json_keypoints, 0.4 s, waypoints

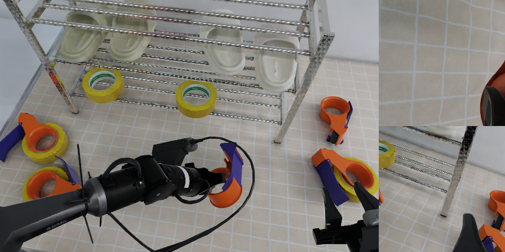R 245 -233 265, 94 21 -26, 27 -93 25, 48. L 273 9 136, 38 -44 -81, 6 -87 50, 12. Camera 13 2 768, 54 10 -84, 18 -98 0
{"right": {"points": [131.7, -257.3, 296.4, 235.7, -201.1, 256.8, 254.2, -264.2, 274.0]}, "left": {"points": [227.8, 61.9, 233.8, 274.0, -4.8, 143.9, 272.0, 22.7, 128.1]}}

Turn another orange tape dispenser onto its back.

{"right": {"points": [123.5, -302.2, 287.3, 206.8, -278.5, 197.4, 219.0, -343.0, 218.0]}, "left": {"points": [220.8, 13.1, 203.7, 283.0, -0.4, 101.4, 277.5, 18.4, 97.6]}}
